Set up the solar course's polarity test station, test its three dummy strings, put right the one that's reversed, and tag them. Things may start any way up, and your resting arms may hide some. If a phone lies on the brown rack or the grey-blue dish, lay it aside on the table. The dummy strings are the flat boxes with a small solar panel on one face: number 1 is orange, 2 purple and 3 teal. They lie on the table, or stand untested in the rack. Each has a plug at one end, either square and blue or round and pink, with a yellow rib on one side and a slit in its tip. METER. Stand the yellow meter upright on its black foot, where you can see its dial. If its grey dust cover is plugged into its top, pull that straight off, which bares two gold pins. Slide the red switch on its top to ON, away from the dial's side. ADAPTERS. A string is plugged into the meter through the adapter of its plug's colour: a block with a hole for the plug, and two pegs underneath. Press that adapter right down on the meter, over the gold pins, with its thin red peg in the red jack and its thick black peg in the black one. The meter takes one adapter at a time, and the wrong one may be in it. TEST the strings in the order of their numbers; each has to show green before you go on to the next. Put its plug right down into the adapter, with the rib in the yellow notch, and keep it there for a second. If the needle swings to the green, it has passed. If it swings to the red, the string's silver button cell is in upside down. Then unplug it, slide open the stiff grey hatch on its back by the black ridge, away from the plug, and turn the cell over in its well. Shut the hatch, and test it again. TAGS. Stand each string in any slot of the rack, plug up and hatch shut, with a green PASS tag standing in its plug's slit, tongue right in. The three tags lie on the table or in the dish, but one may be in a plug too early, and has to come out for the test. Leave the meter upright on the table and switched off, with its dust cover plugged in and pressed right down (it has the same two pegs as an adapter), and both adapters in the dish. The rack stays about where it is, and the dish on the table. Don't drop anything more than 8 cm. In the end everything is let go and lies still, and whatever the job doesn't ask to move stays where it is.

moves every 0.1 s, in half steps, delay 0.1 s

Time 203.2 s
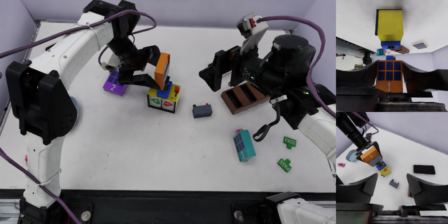C563 R532616345441535572580513559095 L499642350553583483529501596072

R503500503 L507516505
L507516505
L502512505
L500504504
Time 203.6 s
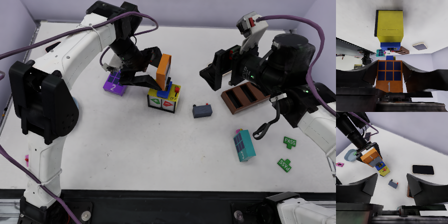C563 R532617345441536573580511559095 L500644350552584482529503596072

L501496503
L501492503
L501492503
L501492503
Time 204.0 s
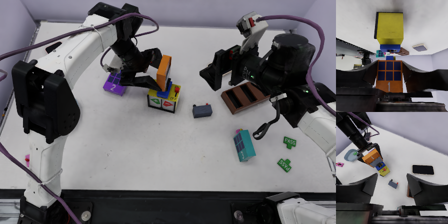C563 R532617345441536573580511559095 L500645350552584482528503596072

L500494500
L500496500
hold
hold
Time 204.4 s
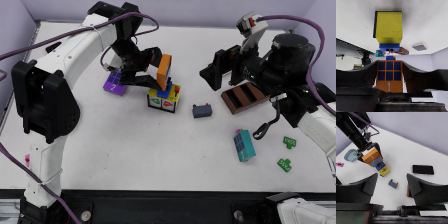C563 R532617345441536573580511559095 L501645350552584483528502596072

L504504500501502496490
L508508501502504494490
L507514498
L505522493497504497490
L504522489494504498490
L504514489494504498490
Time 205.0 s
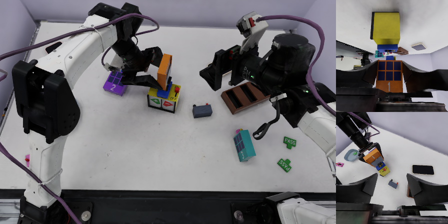C563 R532617345441536573580511559095 L501646352552584484528500596072

L504512489
L504512489
L504514489
L504514489
L504512489
L502512490
L500508494
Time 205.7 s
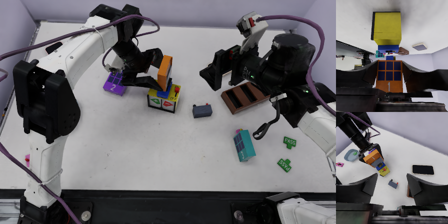C563 R532617345441536573580511559095 L501646351553583483530501596072

L499504497
hold
hold
hold
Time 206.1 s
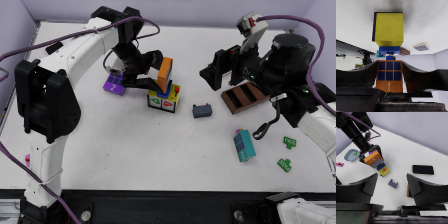C563 R532617345441536573580511559095 L502647350553583481530502595072

hold
L501502503
L500506504503500499490
L499510502
L498514499
L498508499
hold
